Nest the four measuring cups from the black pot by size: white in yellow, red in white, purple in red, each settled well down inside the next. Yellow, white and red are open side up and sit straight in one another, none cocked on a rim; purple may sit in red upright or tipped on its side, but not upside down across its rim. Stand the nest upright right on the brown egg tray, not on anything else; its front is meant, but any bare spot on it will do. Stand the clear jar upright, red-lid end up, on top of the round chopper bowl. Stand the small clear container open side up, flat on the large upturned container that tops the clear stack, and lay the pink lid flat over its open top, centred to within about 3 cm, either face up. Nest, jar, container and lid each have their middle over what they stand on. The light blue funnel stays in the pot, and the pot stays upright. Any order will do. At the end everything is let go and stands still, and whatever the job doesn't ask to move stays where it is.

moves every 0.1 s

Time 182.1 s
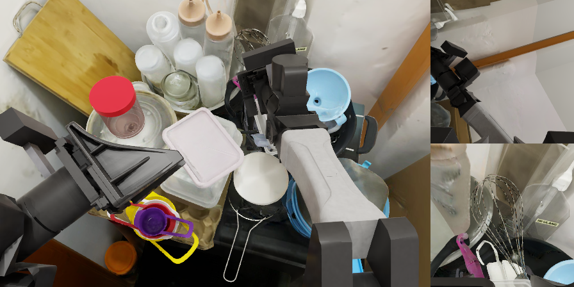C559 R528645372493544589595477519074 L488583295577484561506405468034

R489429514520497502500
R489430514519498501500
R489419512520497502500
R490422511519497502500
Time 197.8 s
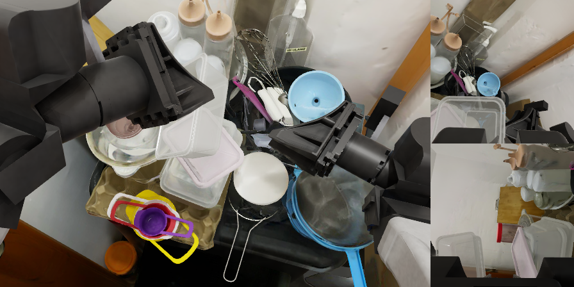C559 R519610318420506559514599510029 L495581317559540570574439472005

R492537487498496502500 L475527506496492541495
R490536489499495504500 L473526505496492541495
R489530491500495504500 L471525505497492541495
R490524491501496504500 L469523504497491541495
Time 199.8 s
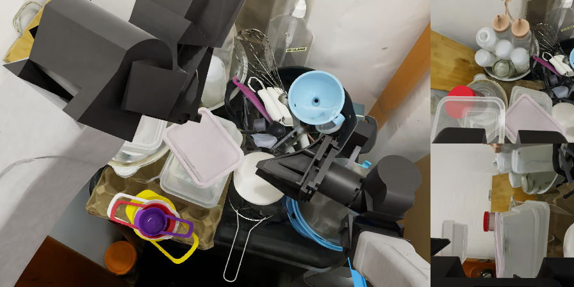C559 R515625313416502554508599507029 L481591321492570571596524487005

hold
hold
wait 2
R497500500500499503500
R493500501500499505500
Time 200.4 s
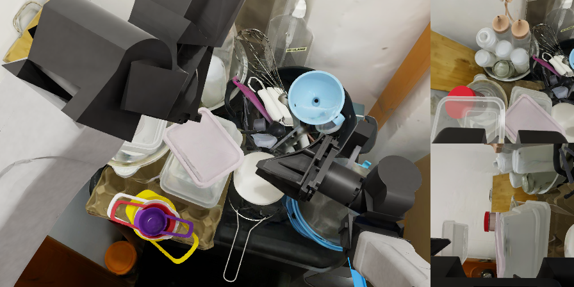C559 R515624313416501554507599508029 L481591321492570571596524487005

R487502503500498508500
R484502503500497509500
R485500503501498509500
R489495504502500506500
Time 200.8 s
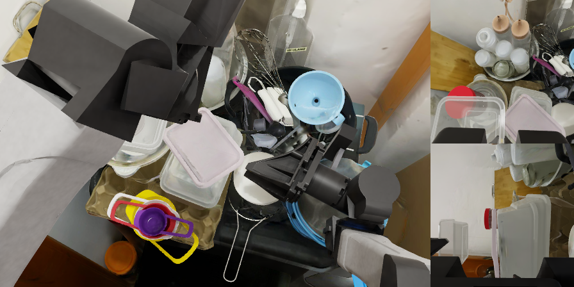C559 R510627314414496551499600505029 L481591321492570571596524487005

R492492506503501504500
R493492507503501503500
R493495508502501502500
R493496509
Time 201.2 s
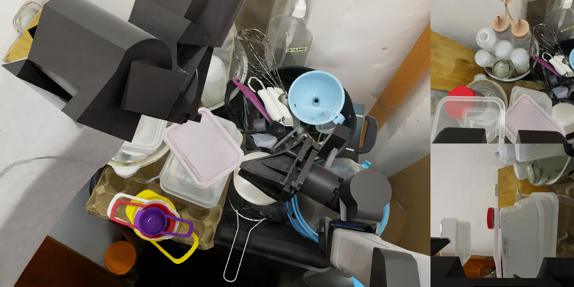C559 R508626314414493550496600506029 L481591321492570571596524487005

R493495510
R496495510
R498496509
R500497508
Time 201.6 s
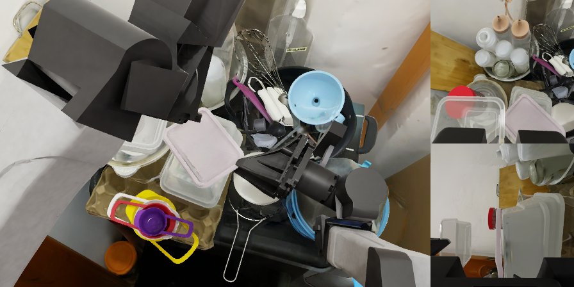C559 R506625315414493550496600507029 L481591321492570571596524487005

R500498507
R500498507
R500498507
R500499506
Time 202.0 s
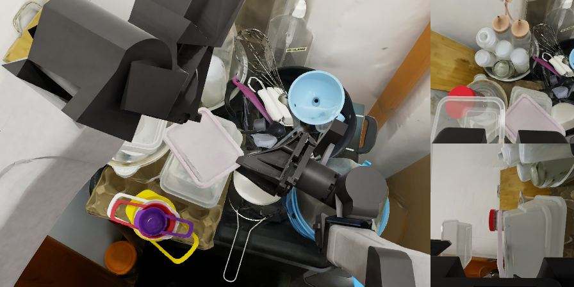C559 R507624316414492551496600508029 L481591321492570571596524487005

R500500503
R500502501
hold
hold
hold
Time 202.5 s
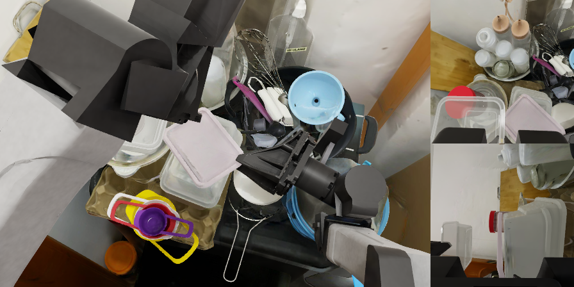C559 R507625316415492551496600508029 L481591321492570571596524487005

hold
R500500500500500500471
R500500500500500500471
R500500500500500500486
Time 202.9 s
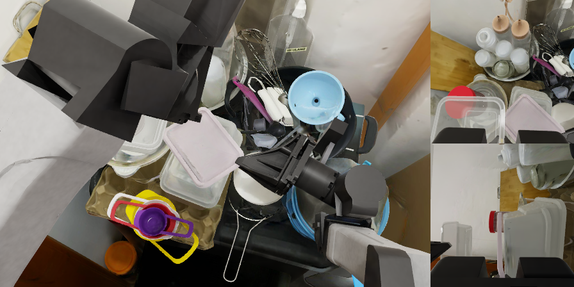C559 R507625316415492551496600508005 L481591321492570571596524487005

R500500500500500500495
R500500500500500500495
R500500500500500500495
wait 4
R501497499
R502494499499501499495
R505487499499502499495
R509481499498504498495
R524478499499511497495
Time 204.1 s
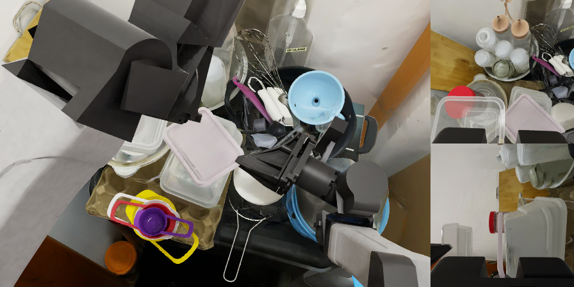C559 R507623316415494552496600505005 L481591321492570571596524487005

R537477500499518497495
R551481501499525496495 L505502500
R557485503498529496495 L510505501
R557488503498529496495 L521510503
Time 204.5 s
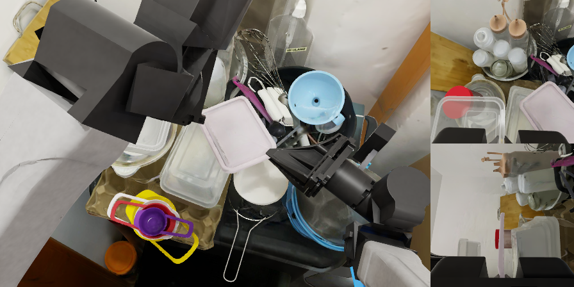C559 R521617317429498571501600504005 L483591321493571570596523485005

R556490503498530495495 L530514505501499501495
R552492502498528495495 L535516507502498502495
R549493501497526496495 L535516508504497502495
R537495500498520497495 L531514509505497501495
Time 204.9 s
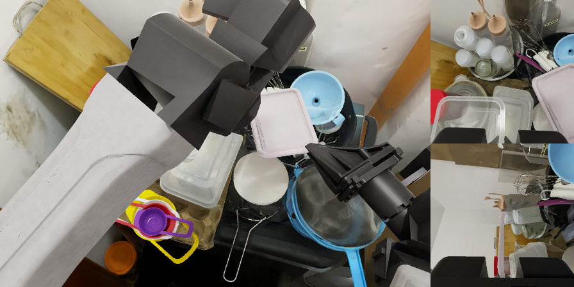C559 R536615319451502587505600500005 L496598321494572569595525482005

R528497499498515497495 L526512509506497500495
R516498498499509498495 L519513509506496500495
R509497496500505498495 L514517509505496500495
R505495495501503498495 L508523507504496501495
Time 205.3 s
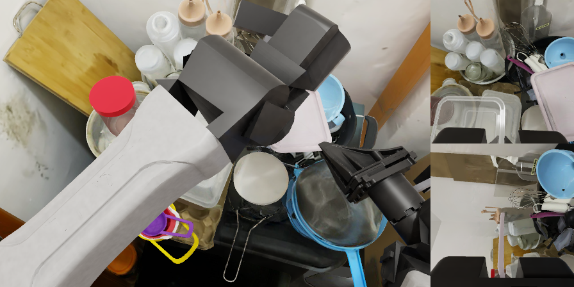C559 R541616320458506591506600497005 L503603322495570572595525483005

R504493494502502498495 L504526506502496501495
R504492494503502499495 L502519505503497501495
R504491494503502499495 L501508506504497499495
R503492495503501499495 L500500505505497499495
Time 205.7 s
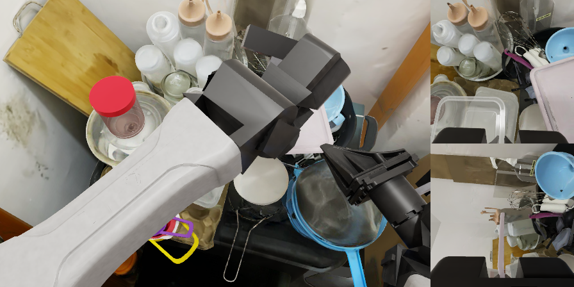C559 R542615319460506591507600497005 L505610323493571571595526483005

R502493498503501499495 L498496504504497499495
R500496499 L496496503504498500495
L495497502503498500495
L495497502503498501495
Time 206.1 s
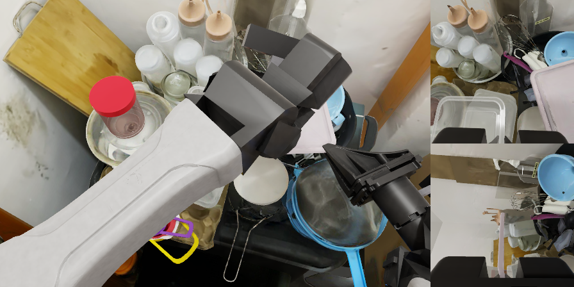C559 R542615318460505592507600498005 L506610324493570571595525484005

R500498500 L494497501503498501495
L494496500
L495496500
L497494500
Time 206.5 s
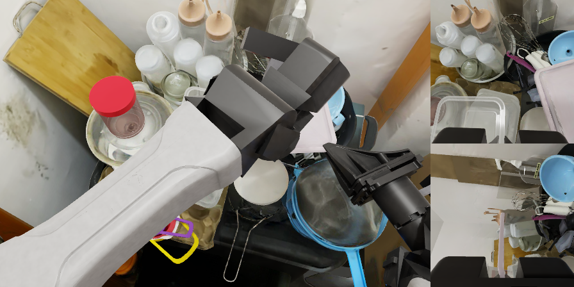C559 R542614318460504592508600499005 L504611324491568572595527486005

L499494500
L500497500
hold
hold
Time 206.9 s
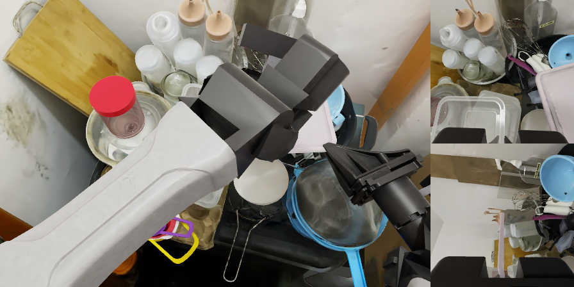C559 R542614318460504592507600499005 L504609324492567573595527487005

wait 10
L500504500
L500507500
L500509500
L500511499
L500509500
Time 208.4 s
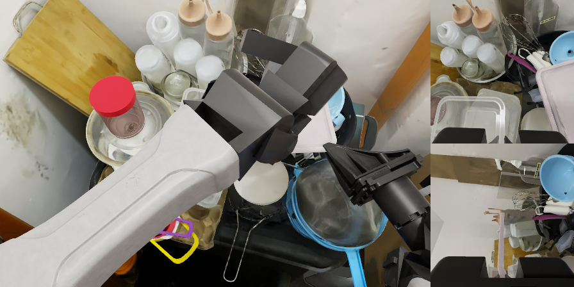C559 R542614318460504592507600499005 L504612324491568573595528486005

L501506500
L501504500
L501503500
L500503500
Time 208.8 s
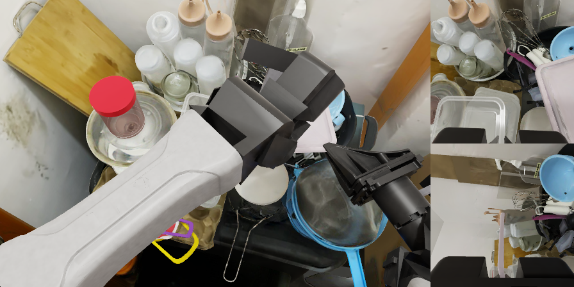C559 R542614318460504592507600499005 L504615324490568572595528486005

L500502499
L499503499
L499506499
L499505499
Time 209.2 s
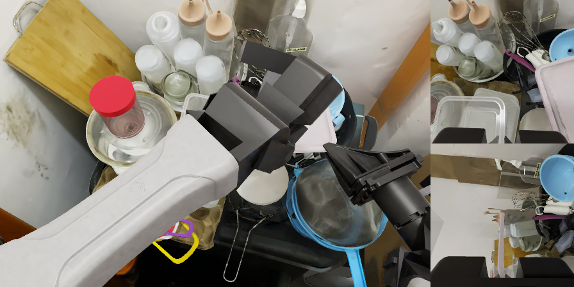C559 R542614318460504592507600499005 L504615324491567573595527487005

L499505499
L499505499
L499505499
L499505498
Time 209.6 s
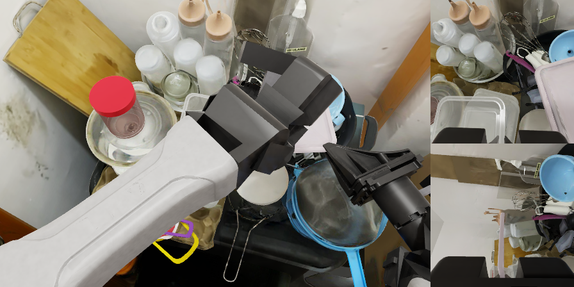C559 R542614318460504592507600499005 L504615324492567574596527487005

L499505498
L499505498
L500500500500500500495
hold
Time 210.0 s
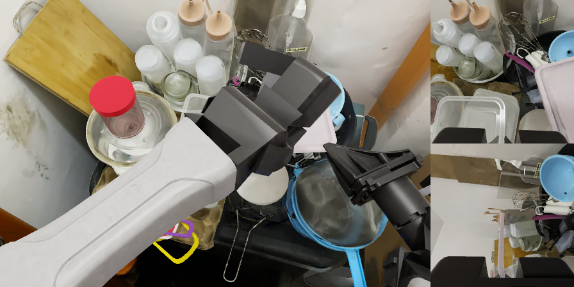C559 R542614318460504592507600499005 L504615324492567574596526487005

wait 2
L500500500500500500525
L500500500500500500525
L500500500500500500522
hold
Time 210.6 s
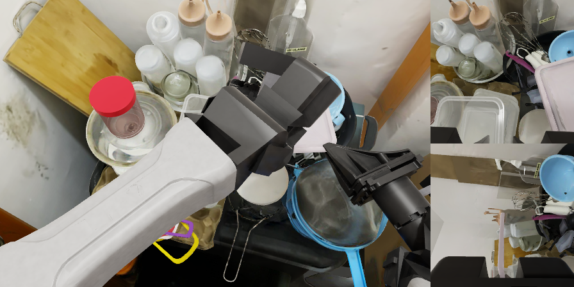C559 R542614318460504592507600499005 L504615324492567574596526487031

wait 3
L500497498
L501495496
L501489491
L502483487
L502472481
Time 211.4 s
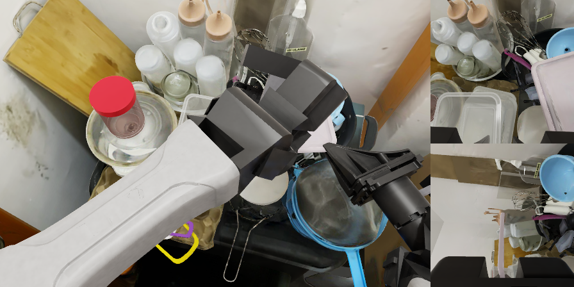C559 R542614318460504592507600499005 L506614321493567574596526486031

L501463478
L485467469499500498500
L469475462497501497500
L450484454495502496476
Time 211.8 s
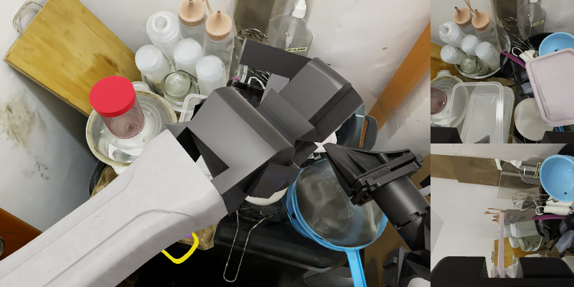C559 R542614318460504592507600499005 L503605312497567574596522484024

L444486450494504493476
L445494453494505491490
L448502458494506491508
L454521465495507493500
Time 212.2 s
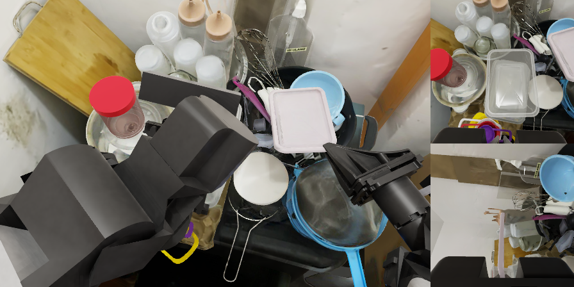C559 R542614318460504592507600499005 L483604297505571571597513481005

L461534471497508494500
L467545479499508494500
L472547485502509494500
L480546494505509493500
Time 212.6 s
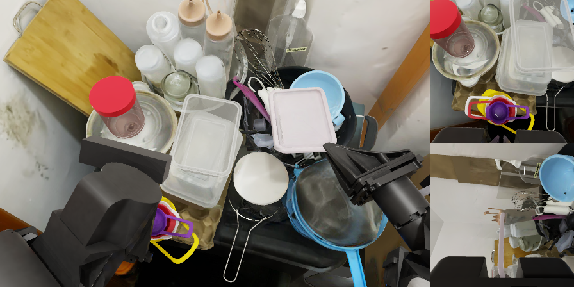C559 R542614318460504592507600499005 L468621287509574567597509477005

L487546500508509493500
L495542506510508493500
L500539510510508493500
L504533511511507493500
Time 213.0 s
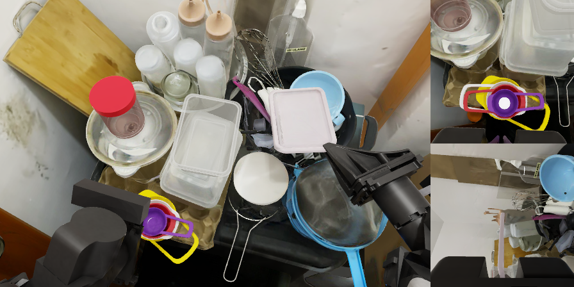C559 R542614318460504592507600499005 L462640285515571568596505473005

L505530512511506493500
L505529511511505493500
L504528511511504493500
L504523510510504494500
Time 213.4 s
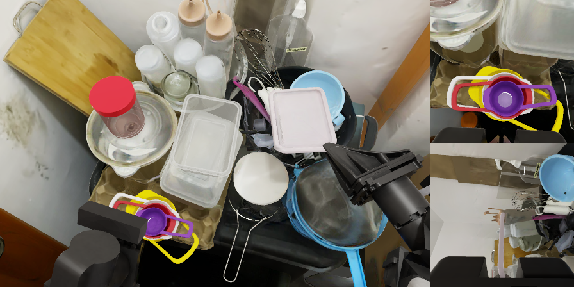C559 R542614318460504592507600499005 L461654285520567572596502471005

L504518510509503495500
L505507511509503496500
L505502510508502496500
L504496509507502497500
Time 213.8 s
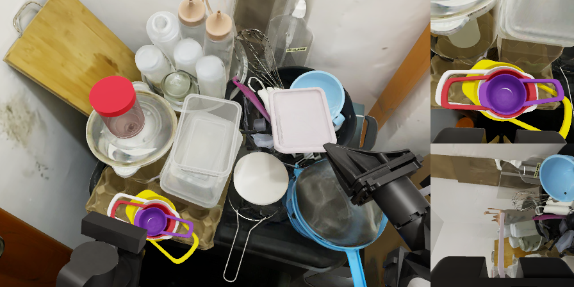C559 R542614318460504592507600499005 L461660285523563574595501470005

L503494508505502498500
L502494506504501499500
L502496504
L501496503
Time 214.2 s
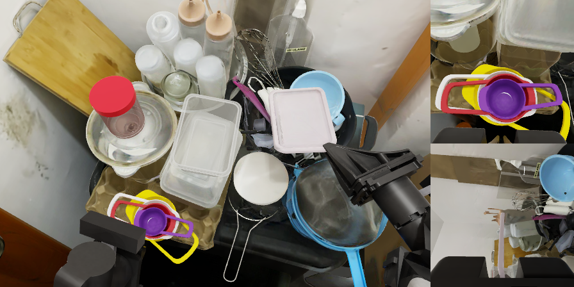C559 R542614318460504592507600499005 L462659287524560576595500470005

L500498503
L500498502
hold
hold
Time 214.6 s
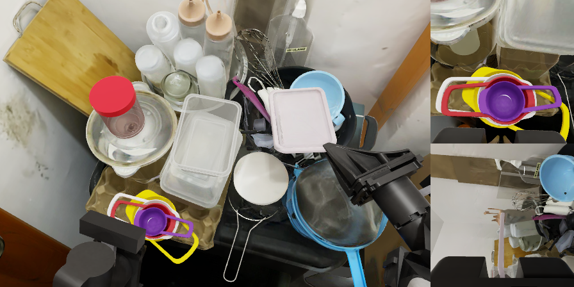C559 R542614318460504592507600499005 L462658287525559577595500469005

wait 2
L500503502
L500505503
L501506504
L501505506501499500500
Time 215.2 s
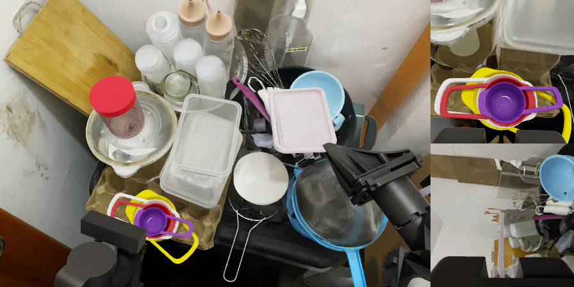C559 R542614318460504592507600499005 L462659288525559577595501469005

L501506506
L501504506
L501501507
L501500508502499499500
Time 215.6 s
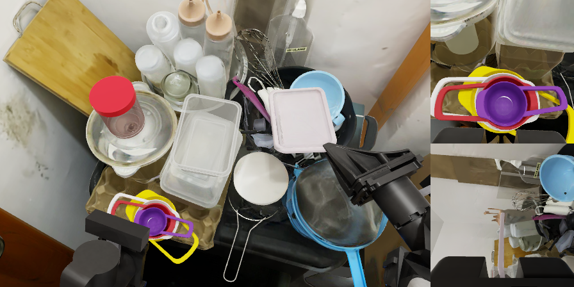C559 R542614318460504592507600499005 L462661289525559577595501469005

L501499509
L501499508
L501498508
L502497508
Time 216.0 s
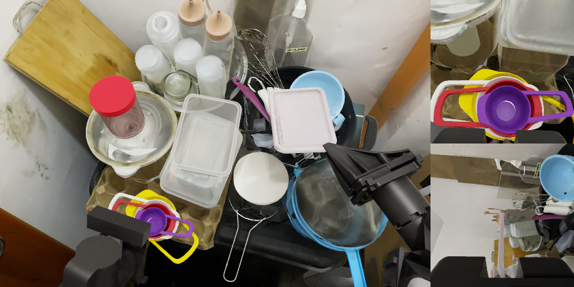C559 R542614318460504592507600499005 L462662291524559577595501470005

L502497509
L503495509
L503494510
L503492511
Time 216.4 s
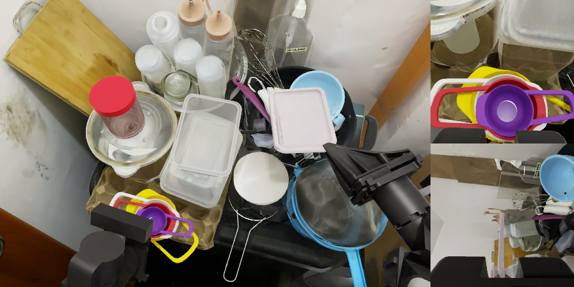C559 R542614318460504592507600499005 L462664292523561576595502470005

L503491511503500498500
L504490511503500498500
L504489509503500498500
L504490509503500498500
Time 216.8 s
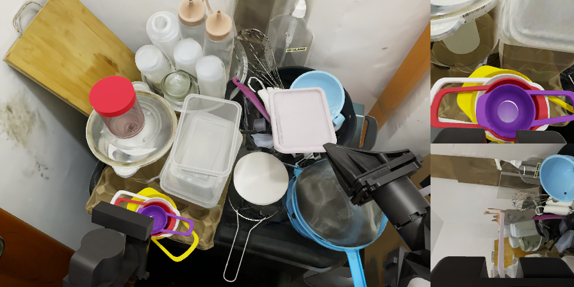C559 R542614318460504592507600499005 L462664292523561576595501470005

L504489508503500498500
L503489508503500498500
L503489508503500499500
L503489508503500499500
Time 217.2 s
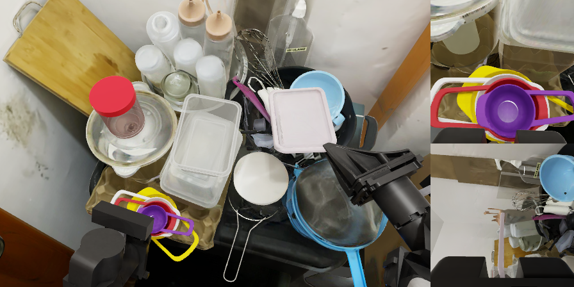C559 R542614318460504592507600499005 L462664293523561576595501470005

L503489507503500499500
L503491506503500499500
L502494504
L501498502
